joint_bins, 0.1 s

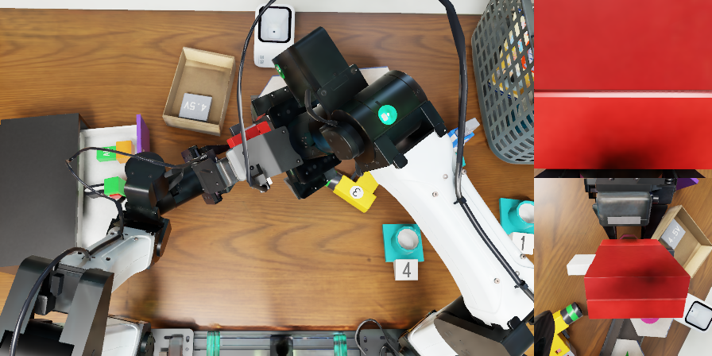R joints 38 99 116 -82 -10 -81, 276 10 315, 22 40 -89, 80 45 40, 93. L joints -11 86 23 51 45 33, 322 66 167, 53 -83 -17, -80 -44 -40, 37. Camera 26 34 900, 33 -2 -94, 0 -100 2

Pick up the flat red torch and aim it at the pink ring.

128 128 127 128 128 128 243 128 128 128 128 128 128 0
